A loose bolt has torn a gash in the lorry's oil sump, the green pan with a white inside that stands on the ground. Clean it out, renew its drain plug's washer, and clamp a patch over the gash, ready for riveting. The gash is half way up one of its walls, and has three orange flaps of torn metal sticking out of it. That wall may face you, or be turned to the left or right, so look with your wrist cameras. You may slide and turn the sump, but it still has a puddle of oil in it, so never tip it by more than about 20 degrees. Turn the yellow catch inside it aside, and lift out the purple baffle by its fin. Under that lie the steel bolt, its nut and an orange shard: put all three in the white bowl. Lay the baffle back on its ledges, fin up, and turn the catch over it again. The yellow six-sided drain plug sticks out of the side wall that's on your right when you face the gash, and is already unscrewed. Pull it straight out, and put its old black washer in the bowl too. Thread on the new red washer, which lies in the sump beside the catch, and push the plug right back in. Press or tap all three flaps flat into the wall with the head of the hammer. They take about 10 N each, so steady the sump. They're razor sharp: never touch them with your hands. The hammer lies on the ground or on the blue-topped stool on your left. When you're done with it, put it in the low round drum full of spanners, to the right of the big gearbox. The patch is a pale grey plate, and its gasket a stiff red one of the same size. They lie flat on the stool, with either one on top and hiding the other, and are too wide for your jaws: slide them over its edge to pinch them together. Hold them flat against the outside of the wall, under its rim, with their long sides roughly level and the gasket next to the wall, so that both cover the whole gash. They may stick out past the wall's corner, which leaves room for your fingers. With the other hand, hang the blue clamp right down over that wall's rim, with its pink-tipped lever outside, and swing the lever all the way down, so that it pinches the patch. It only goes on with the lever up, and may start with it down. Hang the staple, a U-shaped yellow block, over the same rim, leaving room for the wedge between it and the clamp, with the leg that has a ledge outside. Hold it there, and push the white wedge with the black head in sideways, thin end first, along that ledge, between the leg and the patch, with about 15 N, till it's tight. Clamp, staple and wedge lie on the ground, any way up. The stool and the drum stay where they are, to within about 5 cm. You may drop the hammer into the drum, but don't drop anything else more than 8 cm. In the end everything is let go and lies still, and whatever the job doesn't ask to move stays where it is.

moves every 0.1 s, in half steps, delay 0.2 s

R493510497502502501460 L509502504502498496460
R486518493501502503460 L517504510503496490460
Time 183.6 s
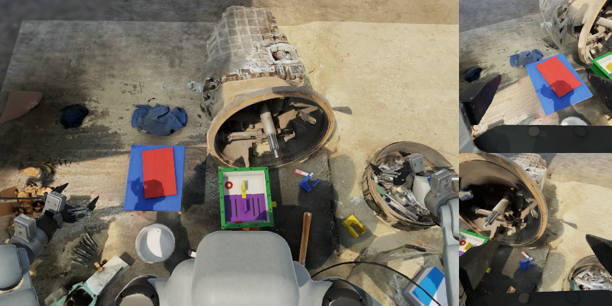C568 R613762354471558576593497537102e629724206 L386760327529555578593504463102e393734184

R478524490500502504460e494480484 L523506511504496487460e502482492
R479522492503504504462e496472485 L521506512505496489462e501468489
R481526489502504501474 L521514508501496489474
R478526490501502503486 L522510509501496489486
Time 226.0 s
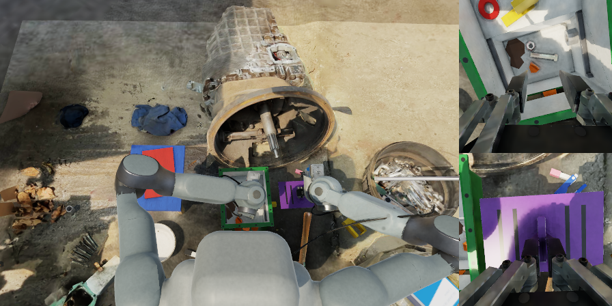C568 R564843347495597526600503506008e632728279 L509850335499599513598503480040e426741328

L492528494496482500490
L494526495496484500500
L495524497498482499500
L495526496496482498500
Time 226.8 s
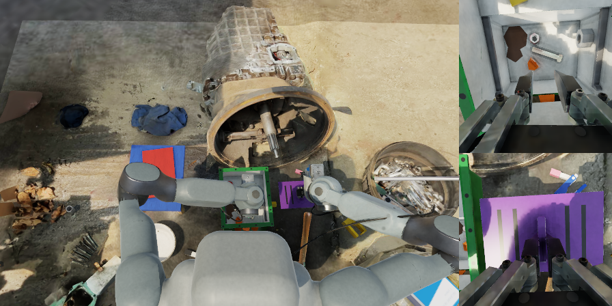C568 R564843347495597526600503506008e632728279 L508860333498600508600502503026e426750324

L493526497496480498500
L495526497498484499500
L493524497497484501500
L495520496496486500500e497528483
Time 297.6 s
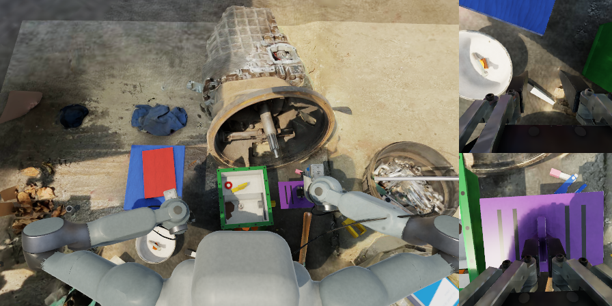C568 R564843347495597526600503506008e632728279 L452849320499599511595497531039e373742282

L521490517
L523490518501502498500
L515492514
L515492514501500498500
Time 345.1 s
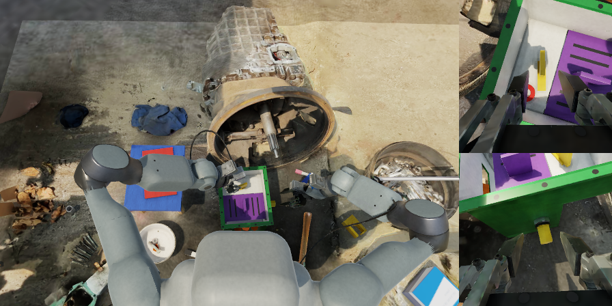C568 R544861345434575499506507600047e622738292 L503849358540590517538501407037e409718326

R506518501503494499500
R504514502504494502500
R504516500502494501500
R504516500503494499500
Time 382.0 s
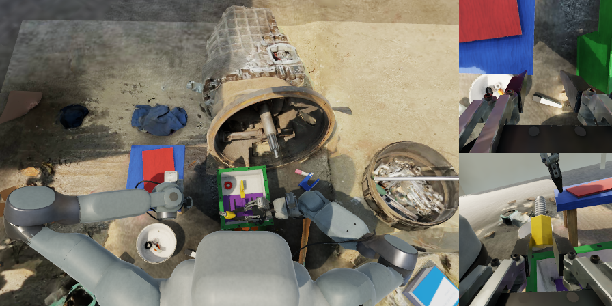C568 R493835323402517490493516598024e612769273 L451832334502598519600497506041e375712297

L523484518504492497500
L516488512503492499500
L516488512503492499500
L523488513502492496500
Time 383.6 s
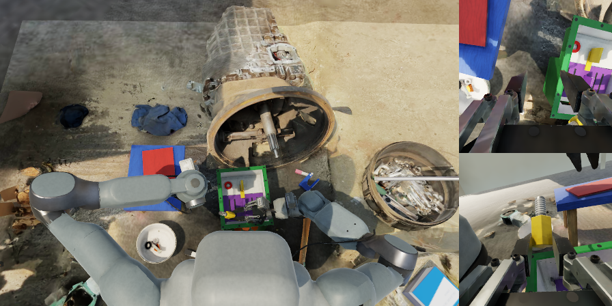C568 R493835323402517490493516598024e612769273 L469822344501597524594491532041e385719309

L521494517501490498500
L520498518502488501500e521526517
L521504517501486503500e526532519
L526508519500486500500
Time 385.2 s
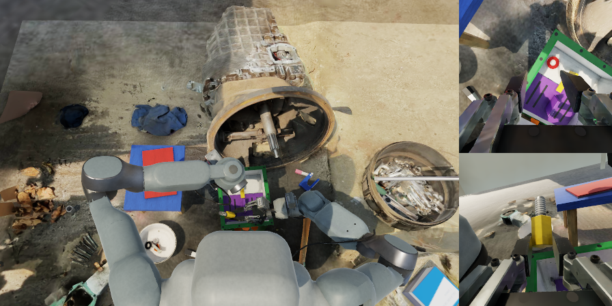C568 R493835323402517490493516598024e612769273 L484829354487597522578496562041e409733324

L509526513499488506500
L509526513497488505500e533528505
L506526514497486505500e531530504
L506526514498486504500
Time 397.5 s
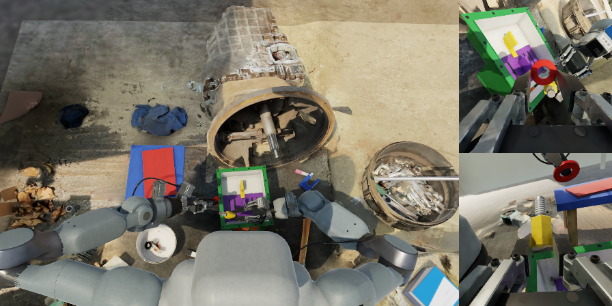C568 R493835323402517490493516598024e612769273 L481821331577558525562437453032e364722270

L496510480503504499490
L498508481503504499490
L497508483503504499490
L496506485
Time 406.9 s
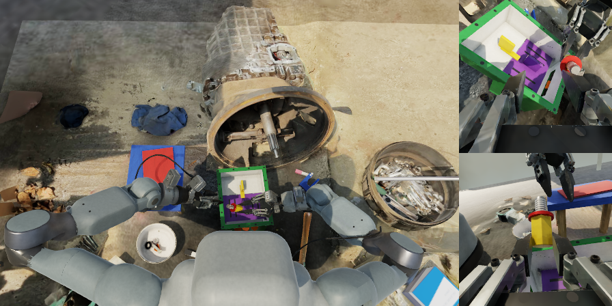C568 R501832330402520492494511599024e615766274 L485827338576564511548456424046e369727283

R525492521504502497490 L507502521505508504500
R524492520504502497490 L504502524506508505500
R524492520505500498490 L505502522506508505500
R523492522506500496490 L507502523506506505500
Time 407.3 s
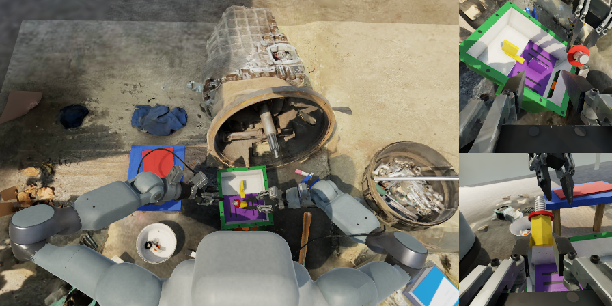C568 R505831333403522493494509599024e616764275 L486829341574567509545460420046e371728287

R524494520504502495490 L507504523506506505500e509512513
R521494517e503500495 L506502520507506503500e508512511
R519492516504500497490e502500496 L506504516505506503500
R523494518504500495490 L506506516505508504500
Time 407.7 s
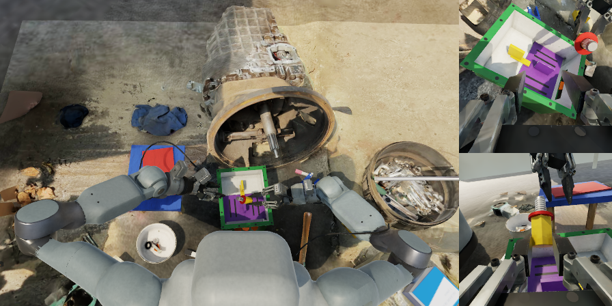C568 R510829337403524494495506600024e618762275 L487829345572569509543465417046e373729290

R526494519505500494490 L506504520505508504500
R526494519505500494490 L505502522506508505500
R524494518503500495490 L503504521506508505500
R525494517503500495490 L506504520506508505500
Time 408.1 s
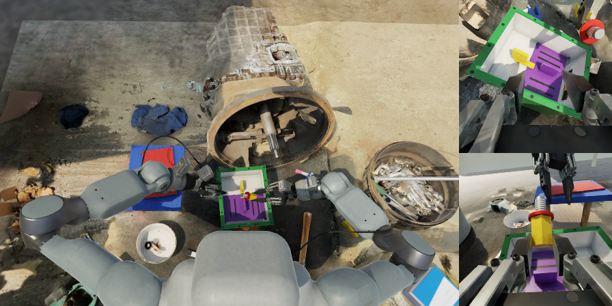C568 R514828340404528494495503600024e619761275 L488830348570571507539469413046e375730293

R526496519504500495490 L506506520506506505500
R524496516504500495490 L506504516505506504500
R524498514503500493490 L505504518505508504500
R528500511503498490490 L505504522506508505500
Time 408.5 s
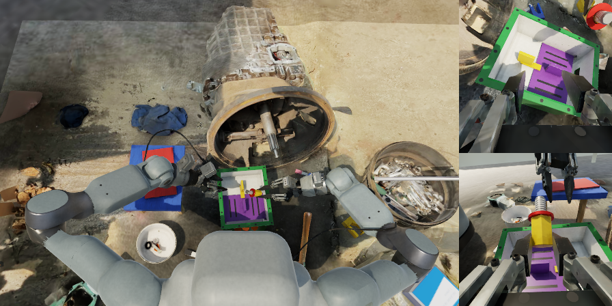C568 R520828343405532495495501600024e621758275 L489832352568573506535474410046e378730297

R528498511504498491490 L506504525506508505500
R525498512504498491490 L505504522505508507500
R526500510503498488490 L504504524505508507500
R526500510503498488490 L507504523506508505500e515508516
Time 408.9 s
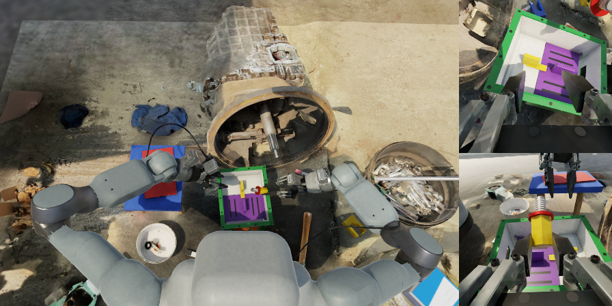C568 R525828345408538495494499600024e622756275 L490833355566575505532479408046e380730301

R524500509504500491490e505496494 L505506522506508505500e514510513
R522506504e500504496 L507504519505506504500
R521510501500498500490 L507504519505506504500
R525516503 L506504520506508505500
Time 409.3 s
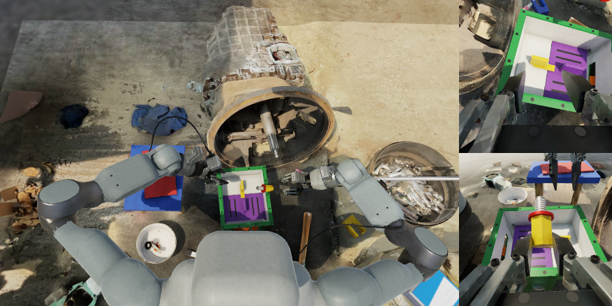C568 R530829347410544495493497600024e623754275 L491834359563577505527483405046e383731304

R525516508501500498490 L505504522506508505500
R526516506 L505504522506508505500
R526516506499500497490 L505504522506508505500
R526518506 L507502521506506505500
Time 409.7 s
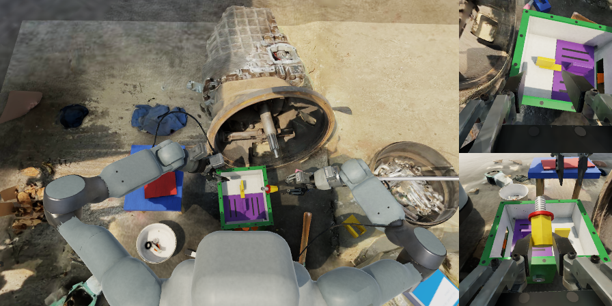C568 R536832347411545494492497600024e622755276 L492835363560580504522488403046e387731308

R520514505501498498490 L505502518505506504500
R517518502500498500490 L505502518505506504500
R517520502498500504490 L503504521506506505500
R520524501 L506504520506508505500
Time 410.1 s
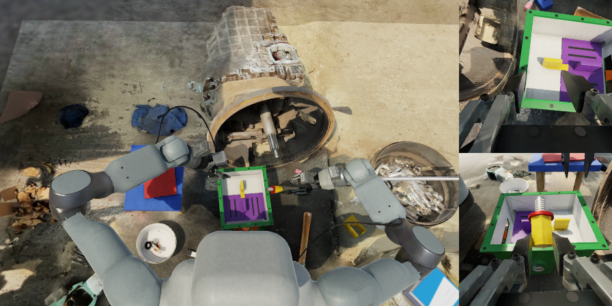C568 R539835348411544493490497599024e621756277 L493836367558581504518492402046e390731311

R521528499498500504490 L506504520505508504500
R518526500497500505490 L505502522505508504500
R520528501 L505502522506508505500
R521526501498502504490 L505504522506506505500
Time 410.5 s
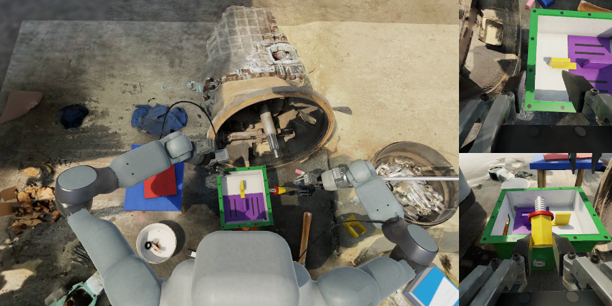C568 R542839348409542492490498599024e618759279 L494837370556583504513496401046e393730314

R518520500 L505504518505506504500
R513526500 L504500511
R513528502e488504516 L502498505e499506497
R508528502499500497490e489502519 Le497508496
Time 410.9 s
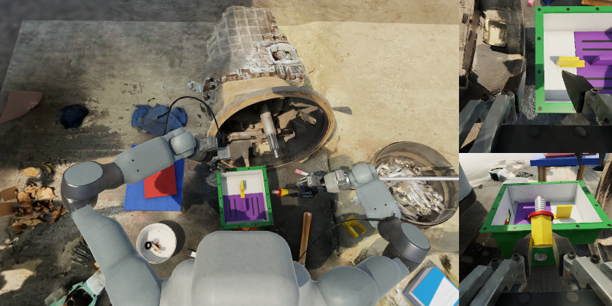C568 R546845347409540492491498600024e615762281 L495838373553584504510499400046e395730316

R513530500498498495490
R511528501500500496490
R511530501
R512530499499500497490
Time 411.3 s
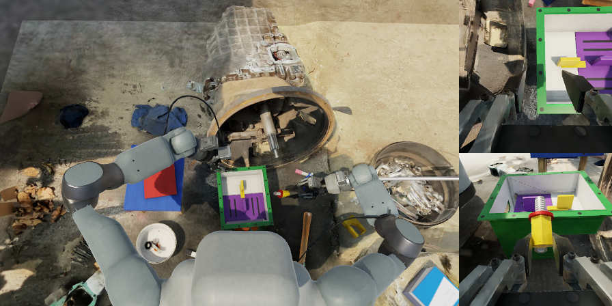C568 R547850347410542492490499600024e613763283 L495838373554584504509499400046e396731316

R507526499497500496490
R506526501500500491490
R504528502501500489490
R498526499501500489490
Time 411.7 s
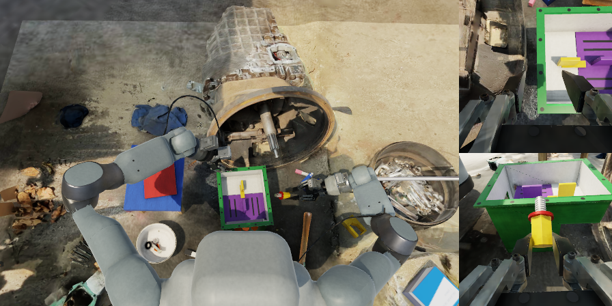C568 R549857347412546492490500600024e610764285 L495838373553584504509499400046e396731316

R498528499501500489490
R497526496501500489490
R498528499501500489490
R496520498502498492490
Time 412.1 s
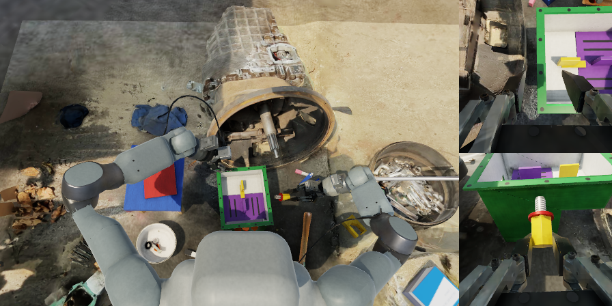C568 R550863347416554492491500600024e611764285 L495838373553584504509499400046e396731316

R496520498500498491490
R496524500501500489490
R496526500502500487490
R495524497501498489490
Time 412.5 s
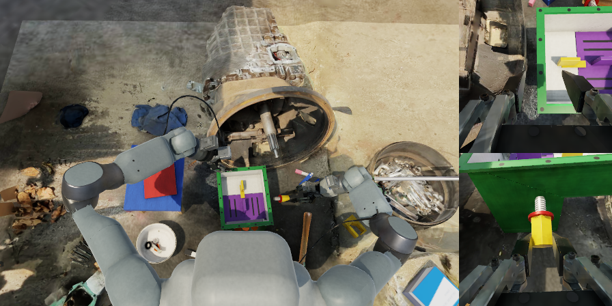C568 R550867348420559493491500600024e611764285 L495838373553584504509499400046e396731316

R496522498500498491490
R496520500502500492490
R496516500502500492490
R497514496501500494490
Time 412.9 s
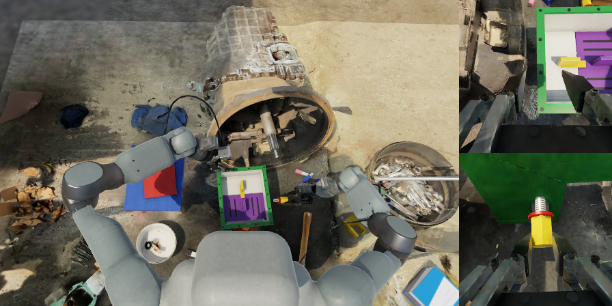C568 R549873348425566493490499600024e611764285 L495838373553584504509499400046e396731316

R496514498501500494490e497508492
R499514497499500493490e496510494
R493510501500500496490
R493510501
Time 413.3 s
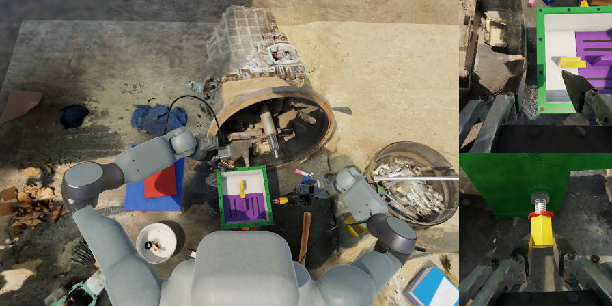C568 R550876347428569493490500600024e610764285 L495838373553584504509499400046e396731316

R496510500502500496490
R499510497501500494490
R499508497
R496508498499500497490
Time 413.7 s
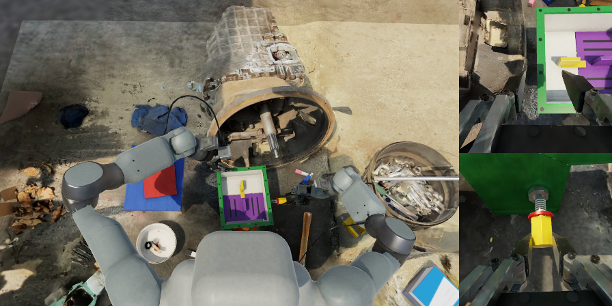C568 R549878347431572494490499600024e610765285 L495838373553584504509499400046e396731316

R498510499500500496490
R500510500500500496490
R498510499500498496490
R497510501
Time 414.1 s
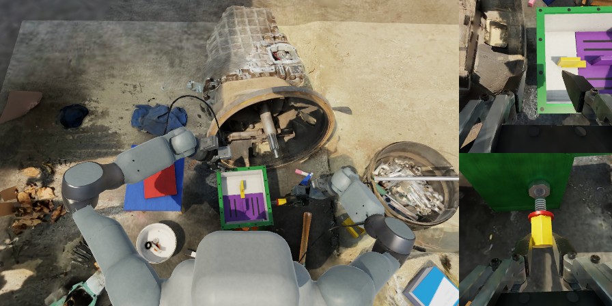C568 R549879347432573494490500600024e610765285 L495838373553584504509499400046e396731316

R497508501502500496490
R500510500501500494490
R499506497
hold
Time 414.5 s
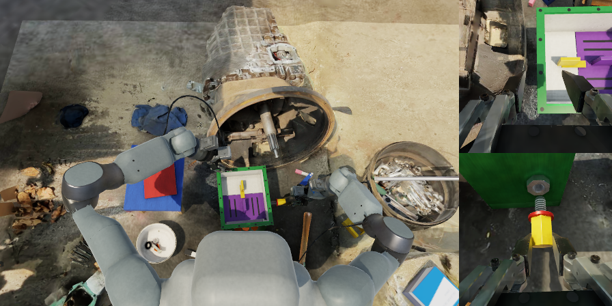C568 R549882347435576494490500599024e609765285 L495838373553584504509499400046e396731316

hold
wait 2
R494500499
R487502498
R483500498502500501490
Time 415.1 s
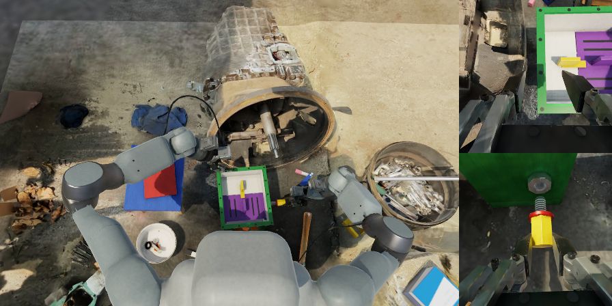C568 R549882347435576493490500599024e609766285 L495838373553584504509499400046e396731316

R481500498
R485500495
R485500495
R485500495
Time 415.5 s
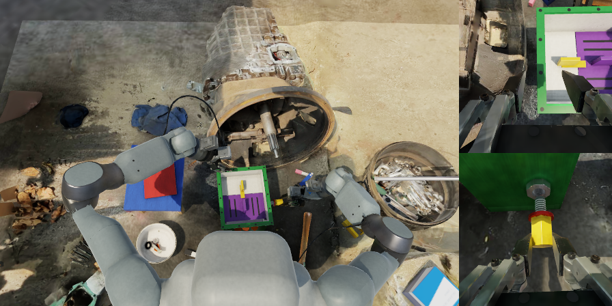C568 R545882347435576494490499599024e609766285 L495838373553584504509499400046e396731316

R484500497
R484500497
R482500496
R479498497
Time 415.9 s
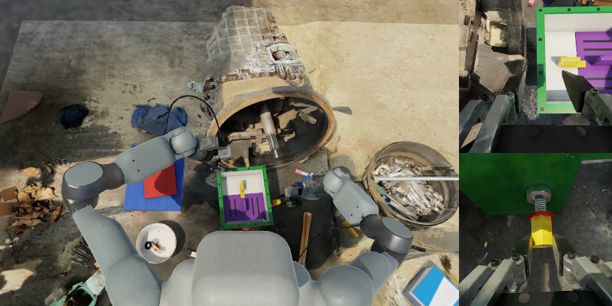C568 R543882347436576494490499599024e609766285 L495838373553584504509499400046e396731316

R500500500
R500500500
R504502500
hold
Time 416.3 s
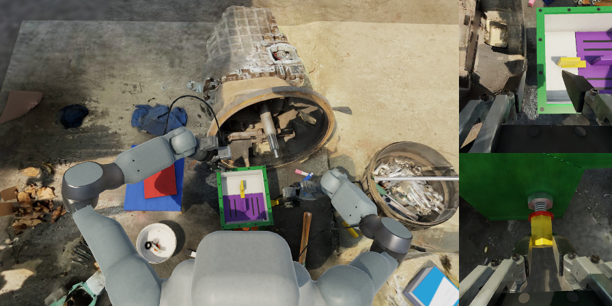C568 R542882347435576494490499599024e609766285 L495838373553584504509499400046e396731316

hold
R494500499
R487498498
R485498499
R483500498501500498490
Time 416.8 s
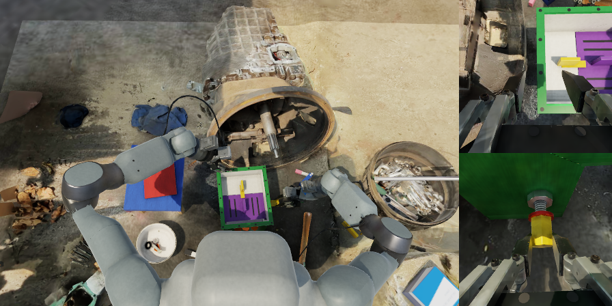C568 R541882347435576494490499599024e609766285 L495838373553584504509499400046e396731316

R484500497
R486498498
R487500498
R486500498
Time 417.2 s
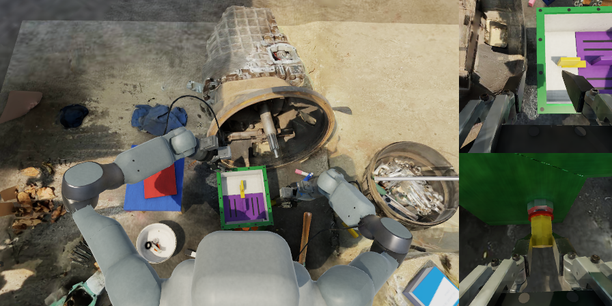C568 R538881346436577494490499599024e609766285 L495838373553584504509499400046e396731316

R483500498
R500500500
hold
hold
